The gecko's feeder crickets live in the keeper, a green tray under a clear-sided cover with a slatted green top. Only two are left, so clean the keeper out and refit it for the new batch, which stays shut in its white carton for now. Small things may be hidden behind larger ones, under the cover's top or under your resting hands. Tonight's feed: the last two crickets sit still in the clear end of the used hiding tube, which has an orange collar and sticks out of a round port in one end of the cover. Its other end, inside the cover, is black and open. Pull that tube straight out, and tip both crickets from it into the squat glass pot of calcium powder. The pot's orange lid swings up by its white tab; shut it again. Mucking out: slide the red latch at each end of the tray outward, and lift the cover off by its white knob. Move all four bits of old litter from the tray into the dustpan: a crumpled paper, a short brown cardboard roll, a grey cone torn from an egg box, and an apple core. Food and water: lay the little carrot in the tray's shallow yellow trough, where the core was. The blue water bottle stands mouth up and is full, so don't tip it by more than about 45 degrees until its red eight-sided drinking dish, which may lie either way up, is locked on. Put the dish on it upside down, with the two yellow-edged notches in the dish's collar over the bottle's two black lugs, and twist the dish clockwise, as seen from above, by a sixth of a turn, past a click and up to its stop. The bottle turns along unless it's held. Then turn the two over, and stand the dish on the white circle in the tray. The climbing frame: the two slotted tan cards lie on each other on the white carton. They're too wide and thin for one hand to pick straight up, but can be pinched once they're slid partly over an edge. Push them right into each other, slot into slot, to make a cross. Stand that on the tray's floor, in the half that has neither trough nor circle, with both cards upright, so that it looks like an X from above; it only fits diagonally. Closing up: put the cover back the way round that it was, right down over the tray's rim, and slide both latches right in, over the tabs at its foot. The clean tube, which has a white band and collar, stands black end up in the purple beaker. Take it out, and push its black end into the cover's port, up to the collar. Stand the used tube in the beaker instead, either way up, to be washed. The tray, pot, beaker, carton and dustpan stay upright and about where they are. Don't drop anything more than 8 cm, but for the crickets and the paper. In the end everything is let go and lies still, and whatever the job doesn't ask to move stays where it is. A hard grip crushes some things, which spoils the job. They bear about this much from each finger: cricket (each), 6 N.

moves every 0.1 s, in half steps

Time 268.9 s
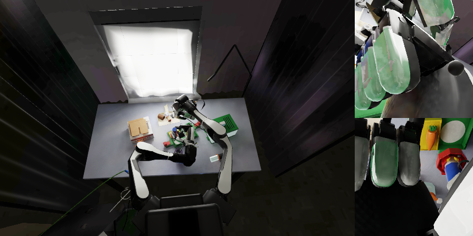C559 R517781417544571445562432461070 L492779390425548545549497587029

L516520499498494498490
L516518499498496498490
L514518497498496498490
L514514497500496498490
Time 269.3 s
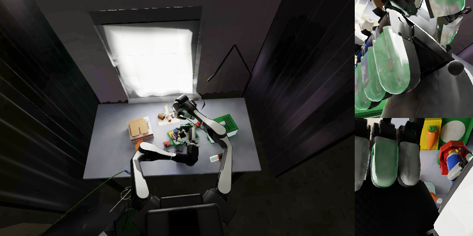C559 R517781417544571445562432461070 L494783389424551540545498589029

L512512499500496500490
L512512499498496500490
L510512499
L510508499500498498490
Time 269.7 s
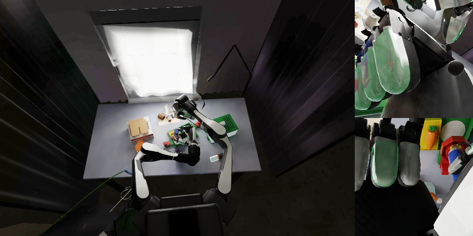C559 R517781417544571445562432461070 L494785389423553537543499590029

L510502501
L508504501
L508504501
L506506500502500502490
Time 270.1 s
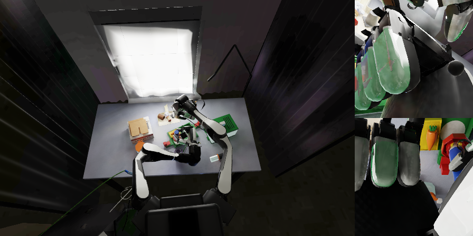C559 R517781417544571445562432461070 L495787389423554536541499591029

L506508500
L508508501500498500490
L506508500
L508506501
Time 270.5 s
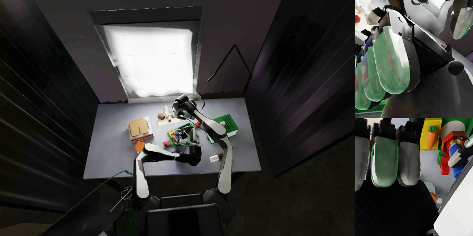C559 R517781417544571445562432461070 L495789389423554533540500592029

L508504501
L508508501502500502490
L508508501500498500490
L506504500
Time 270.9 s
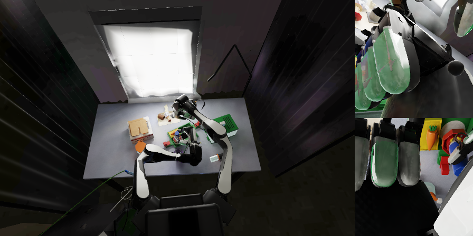C559 R517781417544571445562432461070 L495790389422554532538500592029

L506500500
L506496502
L506496502
L506494502
L506494502
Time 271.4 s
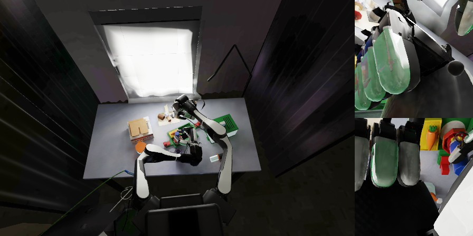C559 R517781417544571445562432461070 L496791389423555532538500592029

L504496500
hold
hold
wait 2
L500506500504494504490
